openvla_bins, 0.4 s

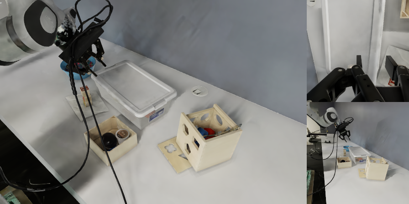R -191 -116 795, 37 46 81, -64 76 -13, 42. Camera 661, -1 -76 -64

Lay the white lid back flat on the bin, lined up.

128 129 129 128 128 128 123
